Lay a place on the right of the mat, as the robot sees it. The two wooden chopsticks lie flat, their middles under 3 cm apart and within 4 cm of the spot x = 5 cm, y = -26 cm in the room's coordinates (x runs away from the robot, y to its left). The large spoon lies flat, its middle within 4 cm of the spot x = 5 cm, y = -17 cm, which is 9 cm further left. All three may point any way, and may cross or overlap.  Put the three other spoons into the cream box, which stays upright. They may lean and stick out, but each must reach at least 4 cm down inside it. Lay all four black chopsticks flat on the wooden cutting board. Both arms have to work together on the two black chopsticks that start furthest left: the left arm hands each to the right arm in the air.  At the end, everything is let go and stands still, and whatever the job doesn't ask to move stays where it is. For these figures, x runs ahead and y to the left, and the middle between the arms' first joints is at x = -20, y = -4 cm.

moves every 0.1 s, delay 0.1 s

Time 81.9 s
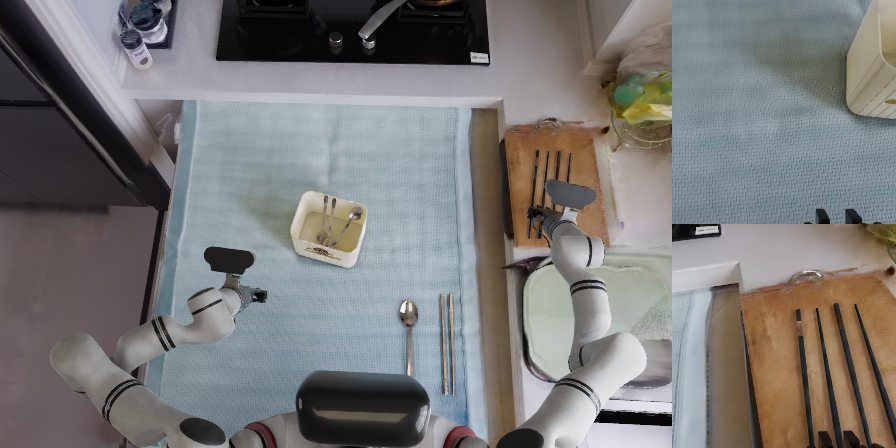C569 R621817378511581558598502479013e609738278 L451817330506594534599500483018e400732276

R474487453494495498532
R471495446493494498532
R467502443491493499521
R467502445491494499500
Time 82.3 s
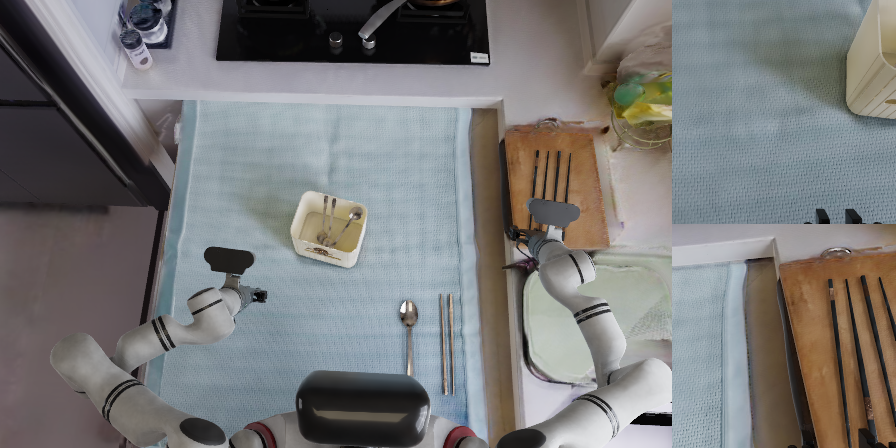C569 R607812361506585552599501486043e618736268 L451817330506594534599500483018e400732276

R468502449492494499500e505507484
R470502453494494499500e502509486
R475503461495496500500
R479503467496497500500
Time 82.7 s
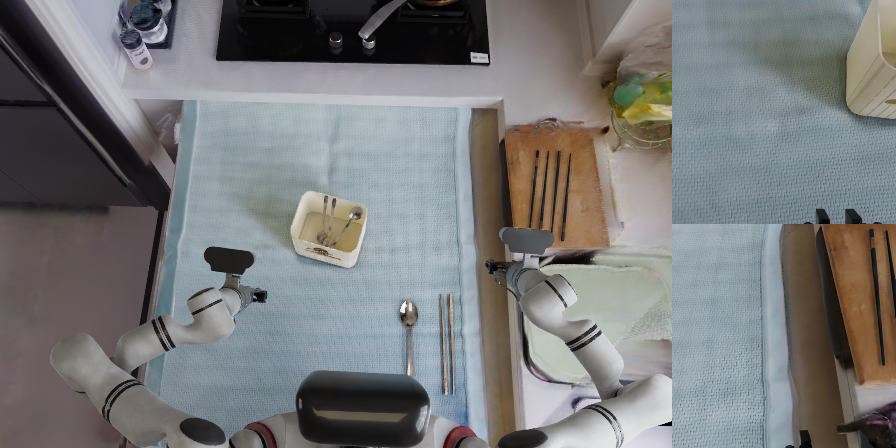C569 R592812342502590544600501495044e620738262 L451817330506594534599500483018e400732276

R487502478
R492502485498499499500
R498501494
hold
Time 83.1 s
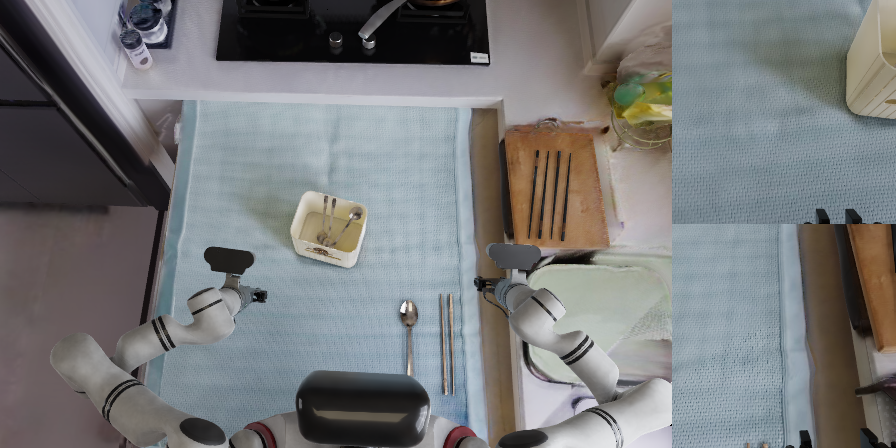C569 R586813334501591540600500497044e620739261 L451817330506594534599500483018e400732276

hold
hold
hold
hold
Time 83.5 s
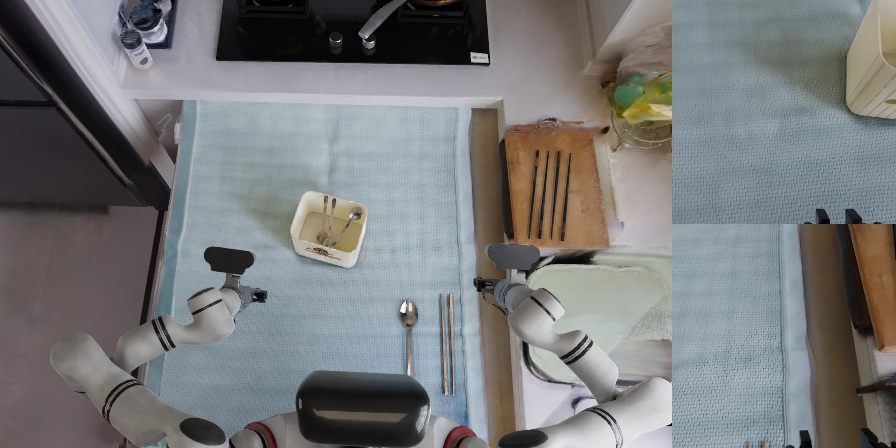C569 R586813334501592540600500497044e620739261 L451817330506594534599500483018e400732276

hold
hold
hold
hold
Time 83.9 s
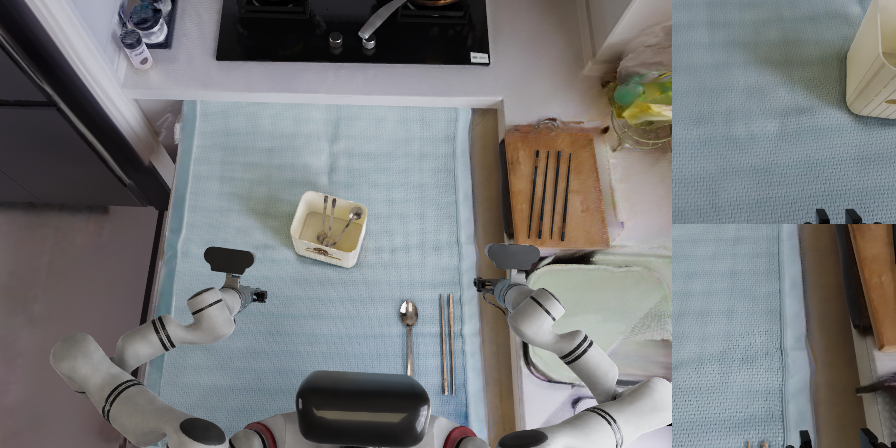C569 R586813334501592540600500497044e620739261 L451817330506594534599500483018e400732276

hold
hold
hold
hold
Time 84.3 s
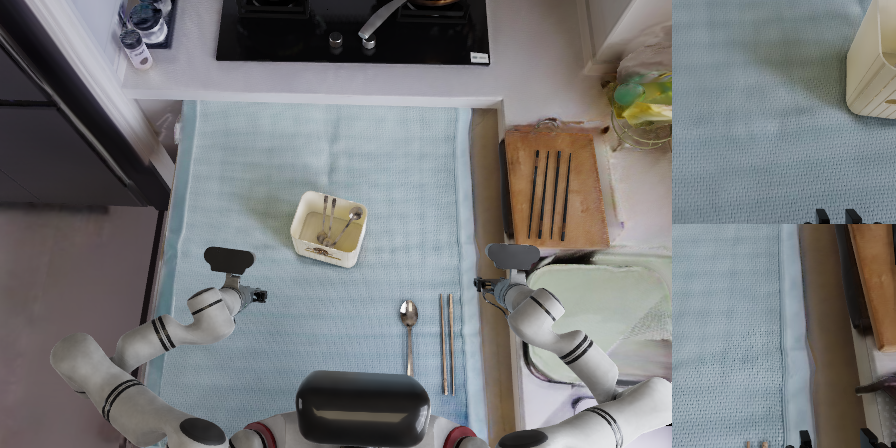C569 R586813334501592540600500497044e619739261 L451817330506594534599500483018e400732276

done
